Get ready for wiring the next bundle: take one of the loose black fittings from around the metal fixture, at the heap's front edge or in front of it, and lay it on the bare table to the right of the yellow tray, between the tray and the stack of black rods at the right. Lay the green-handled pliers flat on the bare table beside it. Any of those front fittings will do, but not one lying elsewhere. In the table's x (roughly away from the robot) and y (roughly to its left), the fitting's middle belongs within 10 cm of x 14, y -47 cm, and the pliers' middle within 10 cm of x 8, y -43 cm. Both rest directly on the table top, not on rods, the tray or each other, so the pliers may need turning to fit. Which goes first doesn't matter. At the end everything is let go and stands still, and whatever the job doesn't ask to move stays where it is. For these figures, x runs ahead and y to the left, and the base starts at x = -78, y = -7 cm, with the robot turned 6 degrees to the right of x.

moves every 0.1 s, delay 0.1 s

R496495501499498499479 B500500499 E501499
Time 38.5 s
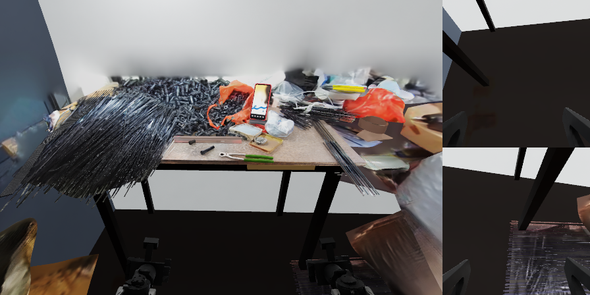C531 R587687367509560579599484501089e579657215 L437686365488561578599516503089e451657214 E500531

R492488502498497499479 L500503499
R484476504496493497490 L500503499
R480465507495490496500 L500502499
R476453510492483493500 L500502499
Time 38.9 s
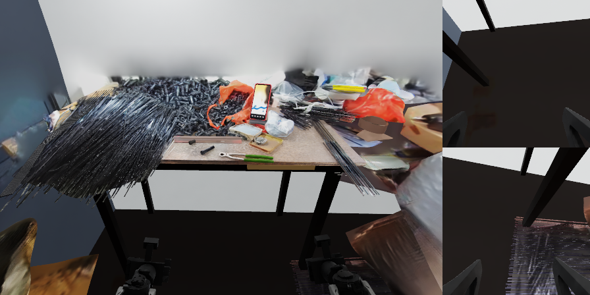C531 R584685366506564576598484506067e580657216 L437686365488561578599516503089e451657214 E500531

R478451507489480492500 L500502499
R490460509494486492500e441504529 L500502499
R483457509490485493500e426505539 Le500502499
R463454507484478493500e441501553
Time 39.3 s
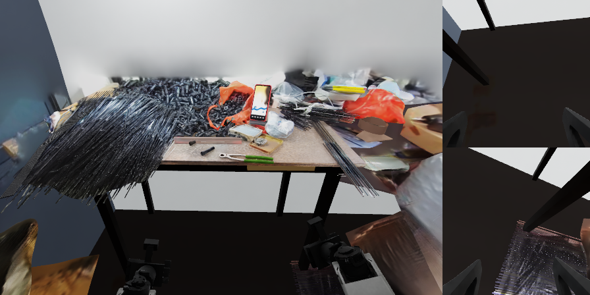C531 R578670369497570572593475528068e584655225 L437687364489561578599516502089e450657213 E500531

R458443508480472491500e468492569 L500503500
R467430512478469488500e504481584 L500502500
R474421514476466485500e530470597
R473416514474463483500e545458607
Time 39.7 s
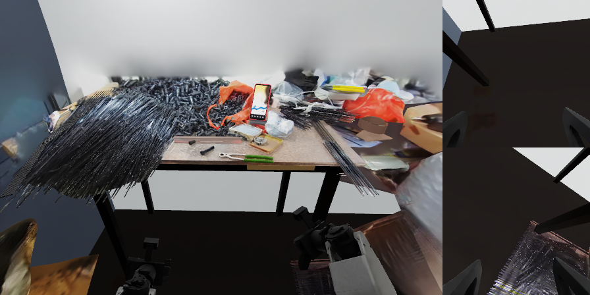C531 R567661372485578560583477551068e577654237 L437686365488561578599516503089e451657214 E500531

R475410514473460482500e603427618
R480407515472460480500e627391622
R487400515470458478500e640350628
R492393515467456476500e641314636
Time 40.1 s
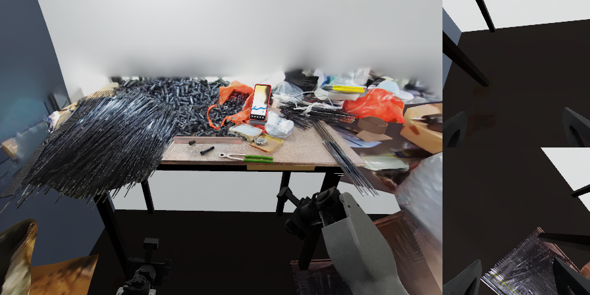C531 R555646376476586545563478574068e588646256 L437687365488561578599516503089e451657214 E500531

R496386516466455475500e632290641 L501495500
R502382517463454472500e620267643 L501498500
R511382516464458473500e610261633 L501503500
R520378517465463473500e600255624 L500503500
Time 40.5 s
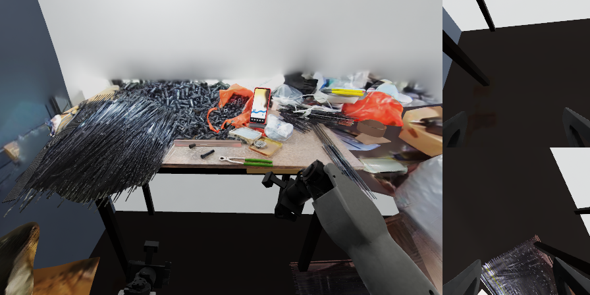C531 R548635377472589536546479586068e602635269 L440691362489561578599516502089e453658211 E500531

R532381516467469473500e593261611
R544383517470474474500e588266600
R553391516471479475500e582280587
R560401514473484476500e576294574
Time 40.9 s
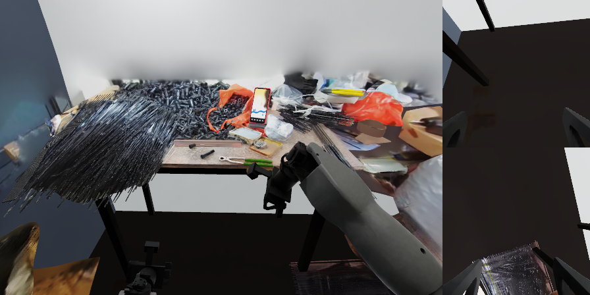C531 R538627378472592526529482594068e608621281 L441691362489561578599516502089e453658211 E500531

R565409513475488478500e571309563
R569416512477492479500e565324552
R571423512479495481500e559340542
R571429512482497483500e554356533
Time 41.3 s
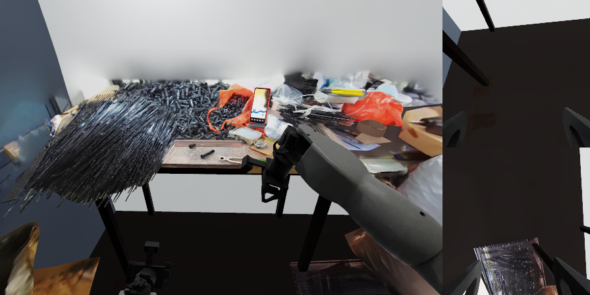C531 R536620378476596517517487598068e614606291 L441691362489561578599516502089e453658211 E500531

R569436511484500485500e548372526
R565443510486501488500e542389519
R559449509489502490500e536406513
R552456508491503492500e530423508
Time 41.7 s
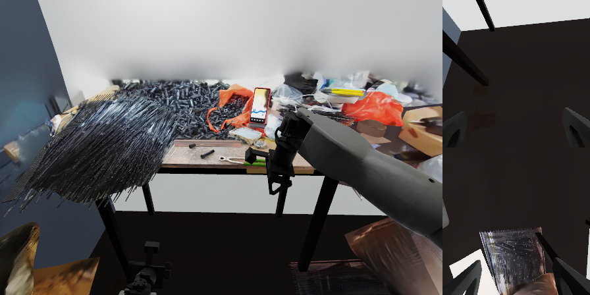C531 R541614379483598508512494599068e620589297 L441691362489561578599516502089e453658211 E500531

R543463507494503494500e523440505
R532471506496503496500e517457502
R521480505499503498500e510474500
R509489504
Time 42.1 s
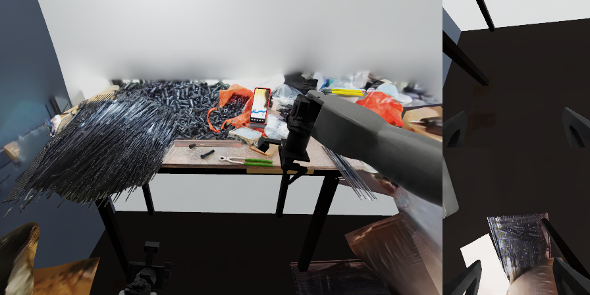C531 R552605381489599501514500599068e625574299 L441691362489561578599516502089e453658211 E500531

hold
R499504497
R498502498
hold
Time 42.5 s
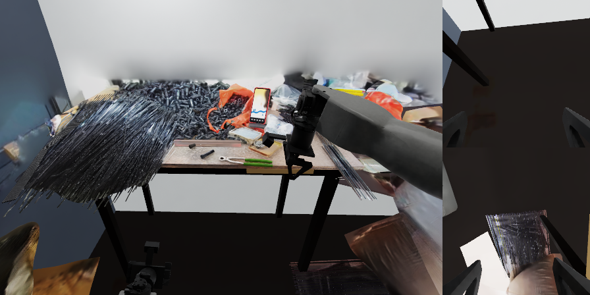C531 R554603382489599502515500599068e627572299 L441691362489561578599516502089e453658211 E500531

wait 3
B505502500
B509505500
B513507500
B516509500
B517510500
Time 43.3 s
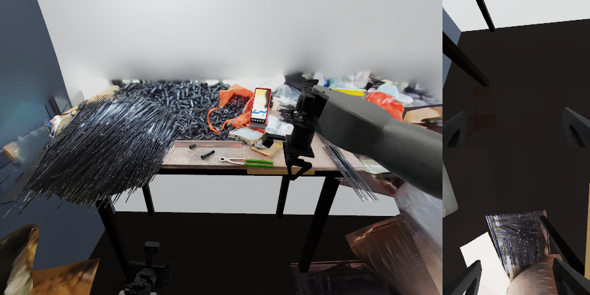C531 R552601384489599502516500599068e624569301 L438689365489561578599516502089e450655214 E500531

B518510500
B518510500
B518510500
B517510500
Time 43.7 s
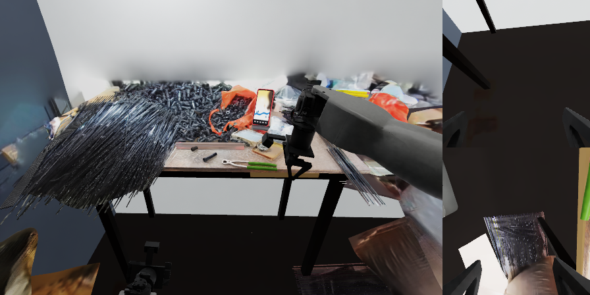C531 R557602386489599502517500599068e628571302 L443690368490561579599516501089e453657217 E500531

B517510500
B517510500
B517510500
B518510500
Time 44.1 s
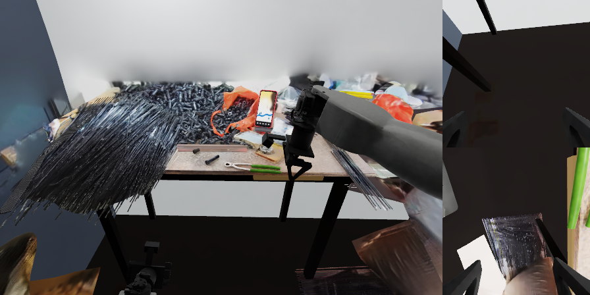C531 R553604386489599502516500599068e625572303 L439692367489561578599516502089e452658216 E500531

B518510500
B518510500
B518510500
B517510500
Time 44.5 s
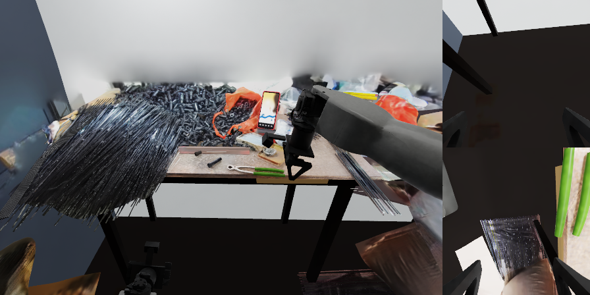C531 R554603382489599502515500599068e626571300 L440691363488561578599516502089e453657212 E500531

B517510500
B517510500
B517510500
B518510500
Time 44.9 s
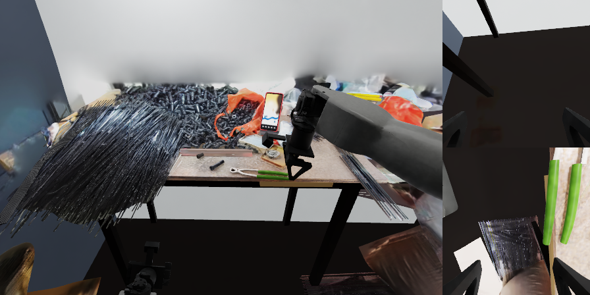C531 R552603384489599502516500599068e624571301 L438691365489561578599516502089e451657214 E500531

B518510500
B518510500
B518510500
B517510500
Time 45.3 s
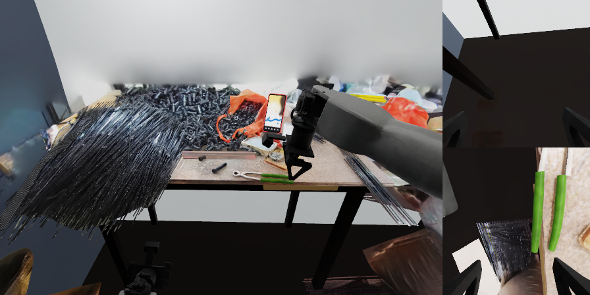C532 R555605381489599502517500599068e626573297 L441692364490561579599516501089e452659212 E500531

B517510500
B517511500
B517510500
B517510500
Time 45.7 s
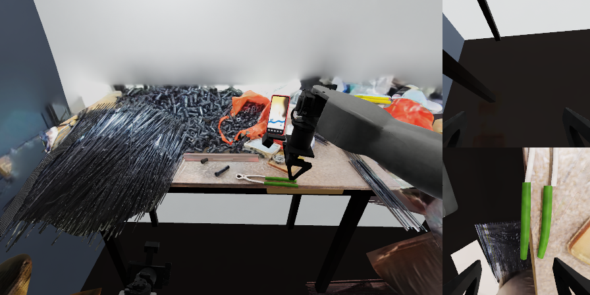C531 R553601378489599502516500599068e625569295 L440689360489561578599516501089e452655208 E500531

B518510500
B518510500
B518510500
B518510500
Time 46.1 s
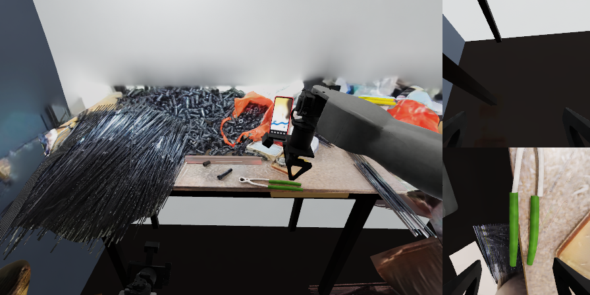C531 R554603384489599502516500599068e626572301 L440691365489561578599516502089e452658214 E500531

B517510500
B513508500
B508506500
B504504500
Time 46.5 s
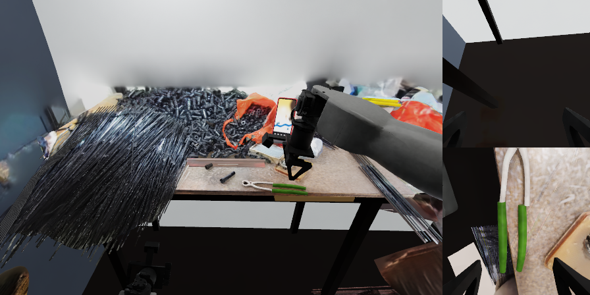C531 R553601383489599502516500599068e626569300 L440689364489561578599516502089e453655213 E500531

hold
hold
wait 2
R493511498
R486521497
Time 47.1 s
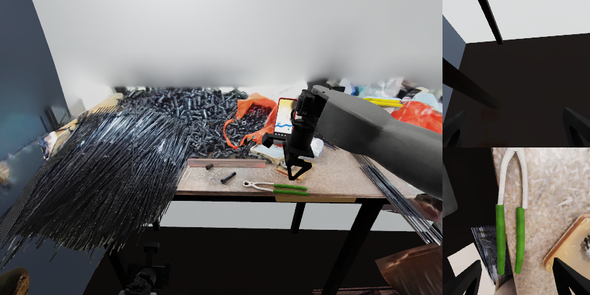C531 R554601383489599502516500599068e626569300 L440689364489561578599516502089e453655213 E500531

R483525495
R484521494e498495502
R491511497e502485502
R499501501
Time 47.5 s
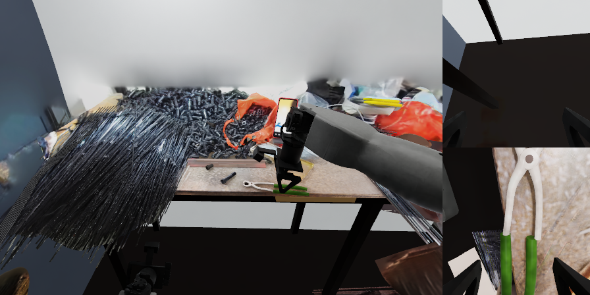C531 R547613381490599500515502599068e624573301 L440689364489561578599516502089e453655213 E500531

R502495505
R502504502
R502509499e503492500
R501507499e503488500
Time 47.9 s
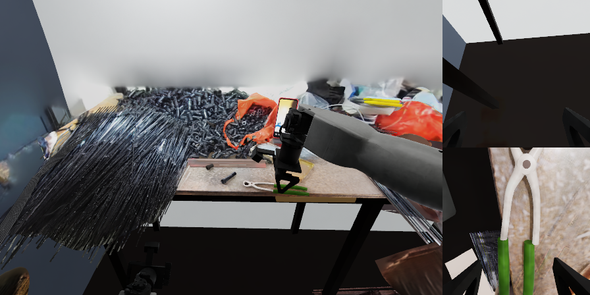C531 R547614382489599502515500599068e625571301 L440689364489561578599516502089e453655213 E500531

R503500501
R502495504
R502501501
R502504500
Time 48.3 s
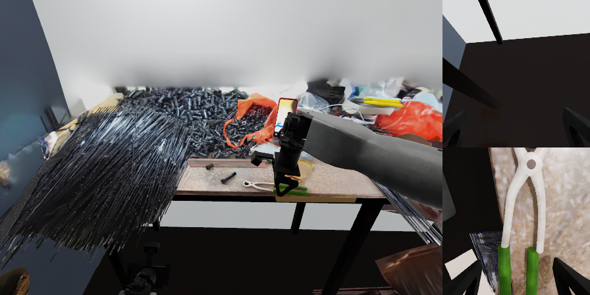C531 R547615382489599502515500599068e625569301 L440689364489561578599516502089e453655213 E500531

R501504500e502491500
Re502489501
R502496501
R501498500
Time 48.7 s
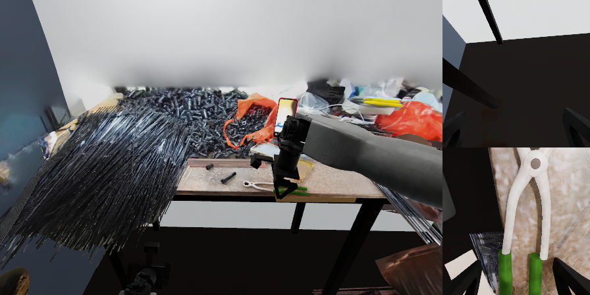C531 R546618381489599502515500599068e626567301 L440689364489561578599516502089e453655213 E500531

R501498500
R502498500
R502498501
R501498501
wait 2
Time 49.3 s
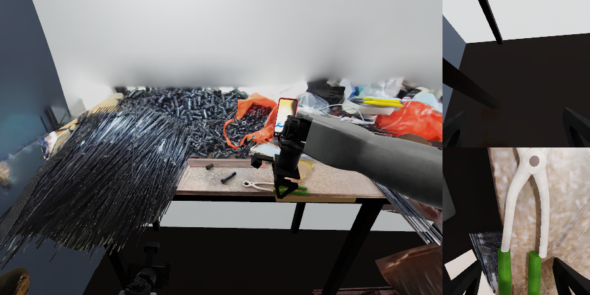C531 R547618382489599502515500599068e626567301 L440689364489561578599516502089e453655213 E500531

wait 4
R500499500500501500460
R500499500500501500460
R500499500500501500460
R500498499500500500461
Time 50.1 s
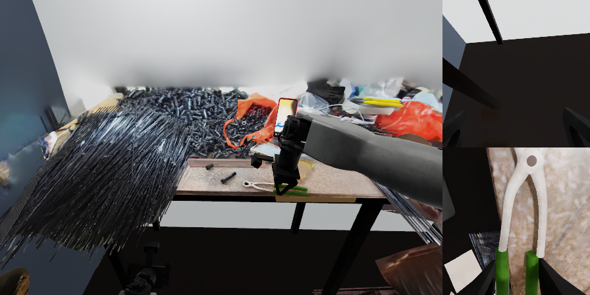C531 R547617382489599502515499599040e626567301 L440689364489561578599516502089e453655213 E500531

R500499499500500500461
R500499500500500500461
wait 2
R500492500
R500485500
R504473502499499500490
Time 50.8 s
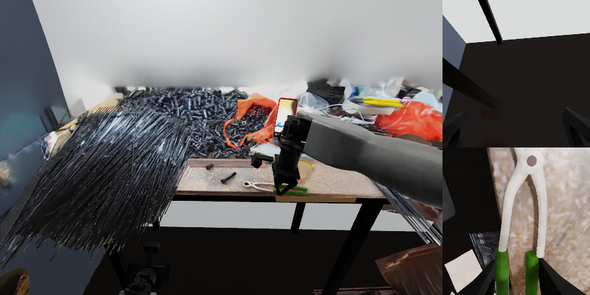C531 R547617381490599501516500599040e626566301 L440689364489561578599516502089e453655213 E500531

R508460507501498500490
R518459514503491500490e506465500
R528467520503486500490e508467498
R539479523502481500490
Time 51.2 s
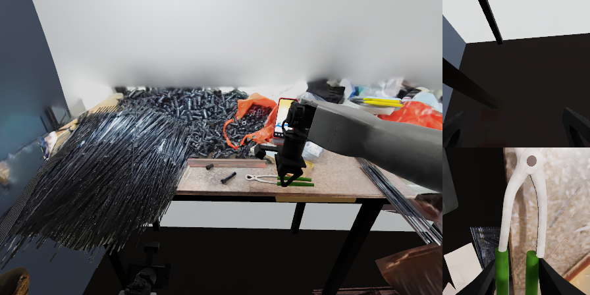C531 R550608382490599499505502600040e627559301 L440689364489561578599516502089e453655213 E500531

R542487524502478501490
R542496521501475500490
R542498521500474500490
R540496521500473500490
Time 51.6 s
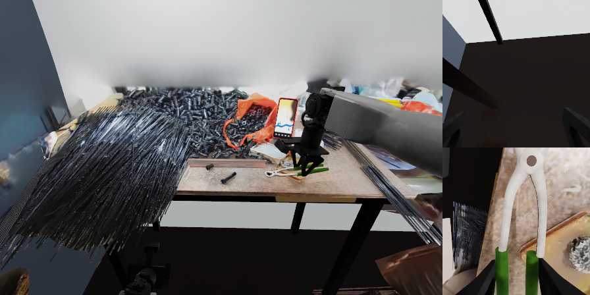C531 R567606390490599496471501596040e629555301 L440689364489561578599516502089e453655213 E500531

R539494522501473500490
R539495523501474500490e493492505
R539495524501474501490
R537497523501481501490
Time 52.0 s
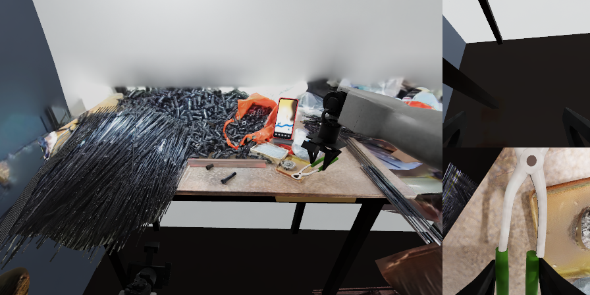C531 R584607398493599492436501577040e627555302 L440689364489561578599516502089e453655213 E500531

R534501521501487501490
R521510514500494501490
R510516508
R503517504
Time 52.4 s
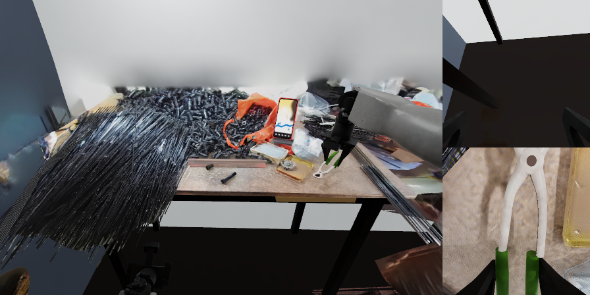C531 R598610405494599491426501567040e623556304 L440689364489561578599516502089e453655213 E500531

R499514502
R498507502
R498502502
R499499502
